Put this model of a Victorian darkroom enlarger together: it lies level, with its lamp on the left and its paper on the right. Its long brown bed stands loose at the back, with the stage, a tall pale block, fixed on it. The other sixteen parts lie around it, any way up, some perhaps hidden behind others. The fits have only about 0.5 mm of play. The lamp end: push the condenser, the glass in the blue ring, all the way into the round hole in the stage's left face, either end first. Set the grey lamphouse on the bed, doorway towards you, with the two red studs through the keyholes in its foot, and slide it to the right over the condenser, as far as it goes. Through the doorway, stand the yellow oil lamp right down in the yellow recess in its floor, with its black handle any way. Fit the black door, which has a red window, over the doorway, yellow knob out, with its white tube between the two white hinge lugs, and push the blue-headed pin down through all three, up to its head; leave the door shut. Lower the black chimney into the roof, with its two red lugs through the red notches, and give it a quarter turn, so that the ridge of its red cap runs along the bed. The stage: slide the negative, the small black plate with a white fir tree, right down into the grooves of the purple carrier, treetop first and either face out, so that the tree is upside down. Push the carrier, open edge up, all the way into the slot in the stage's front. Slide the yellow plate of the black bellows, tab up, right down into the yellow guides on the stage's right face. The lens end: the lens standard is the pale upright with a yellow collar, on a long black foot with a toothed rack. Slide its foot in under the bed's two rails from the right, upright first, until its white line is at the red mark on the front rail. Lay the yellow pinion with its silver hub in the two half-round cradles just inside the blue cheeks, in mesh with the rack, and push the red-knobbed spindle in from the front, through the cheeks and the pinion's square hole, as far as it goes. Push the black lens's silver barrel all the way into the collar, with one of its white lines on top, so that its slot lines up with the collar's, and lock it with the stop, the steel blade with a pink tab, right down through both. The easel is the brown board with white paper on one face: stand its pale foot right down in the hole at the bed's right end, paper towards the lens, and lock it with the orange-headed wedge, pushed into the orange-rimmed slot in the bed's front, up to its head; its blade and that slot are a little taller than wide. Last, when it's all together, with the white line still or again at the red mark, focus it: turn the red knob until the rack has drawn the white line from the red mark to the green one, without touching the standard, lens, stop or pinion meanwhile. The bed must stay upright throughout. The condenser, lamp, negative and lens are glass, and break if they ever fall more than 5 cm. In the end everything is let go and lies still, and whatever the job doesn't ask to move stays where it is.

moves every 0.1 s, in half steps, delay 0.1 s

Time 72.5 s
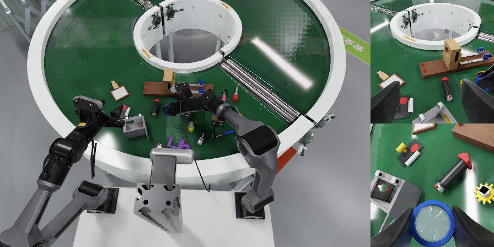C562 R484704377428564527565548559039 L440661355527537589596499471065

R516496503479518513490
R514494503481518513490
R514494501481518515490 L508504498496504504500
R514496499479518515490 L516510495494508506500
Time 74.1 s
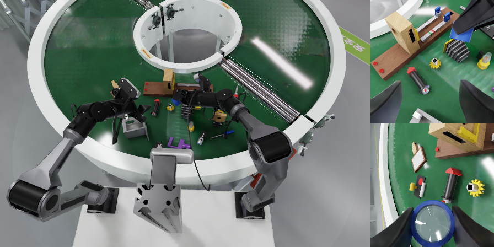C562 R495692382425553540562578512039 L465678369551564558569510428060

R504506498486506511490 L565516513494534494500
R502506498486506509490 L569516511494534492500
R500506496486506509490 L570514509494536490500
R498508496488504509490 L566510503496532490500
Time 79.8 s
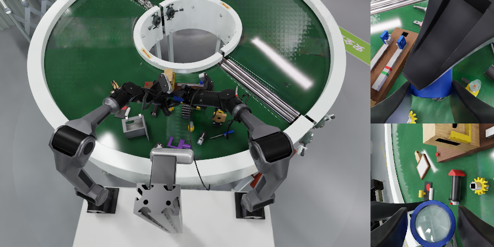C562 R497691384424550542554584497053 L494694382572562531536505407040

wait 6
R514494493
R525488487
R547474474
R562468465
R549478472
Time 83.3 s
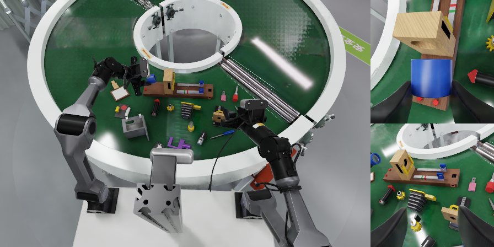C562 R545667352468547582594523524053 L462696410548578541514539409040

R539472516529512473500 L481530561521510529490
R535470516527510475500 L505528558521508527490
R529472521525508479500 L514518551521506523490
R521474523521506483500 L526508539519506515490
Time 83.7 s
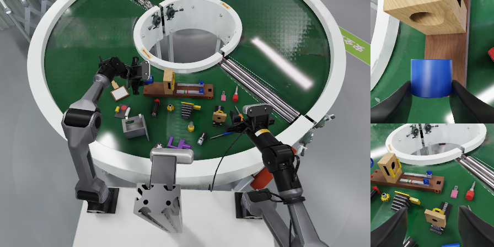C562 R550664349476543587597508523053 L459705417540582541502544410040

R515478523517506487500 L529494531516502509490
R513478523516506489500 L527486529516500507490
R511480523516504491500 L525482527516498505490
R509480528514504491500 L519480525516498505490
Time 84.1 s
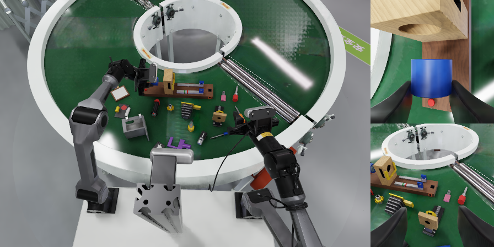C562 R552662347479540589598503522053 L464710419538583541497545411040

R505482530514502491500 L515478523516498505490
R504484532512502493500 L513476523516498503490
R504482532514502493500 L513472523516498503490
R504484534514502493500 L513472523516498503490
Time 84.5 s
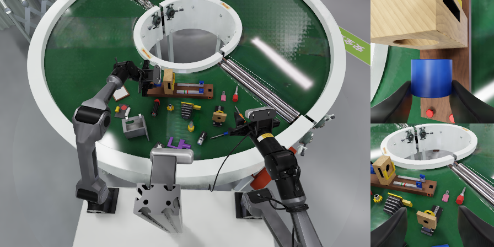C562 R552661346480540589598502522053 L467712419537584540497545411040

R504482534514502493500 L511472523518498503490
R504484534512504493500 L505470524518498503490
R501484530512502495500 L501468524516498503490
R499482524512502499500 L497470520516498503490
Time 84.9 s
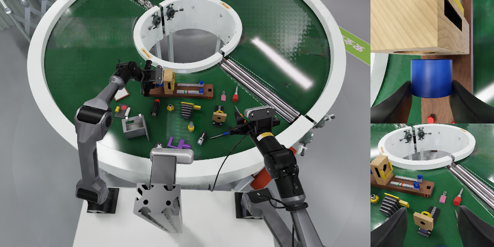C562 R553662348481540590598499521053 L469712419537583541497545411040

R499482516512500499500 L497470520516498503490
R498486510508500502500 L497468520516500503490
R500492504 L497468520516500503490
L499470516512500503490
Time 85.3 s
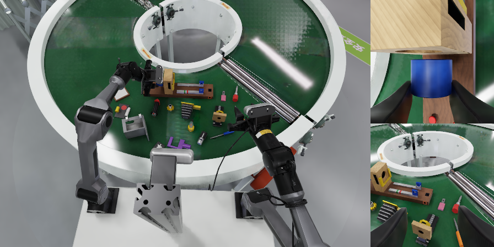C562 R552659350482535592598498521053 L469712420536583542497547412040

L499474512510500502490
L500478508508500500490
L500486504
L500494502
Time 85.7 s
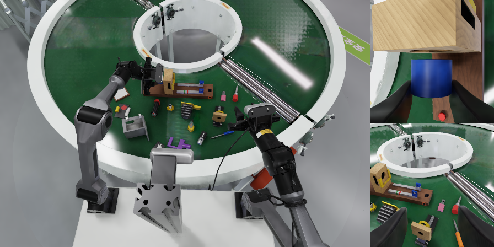C562 R552659351482535592598498520053 L469709422536581546496551414040

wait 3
L504504498498500498490
L510508496
L510508496496500498490
L508506496
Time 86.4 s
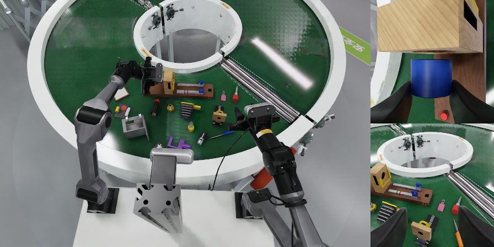C562 R552659351482535592598498521053 L470709422536581547496551414040

L506506496
L502508498
L502508498
L502508498
L502508496
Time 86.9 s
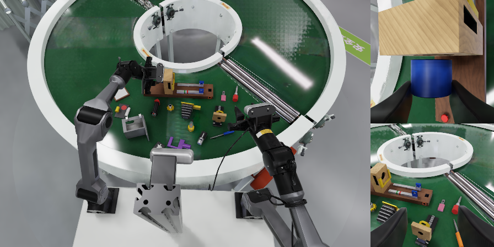C562 R552659351482535592598498521053 L470708422536581547496552414040

L502508496
L502506498
L502504498
hold
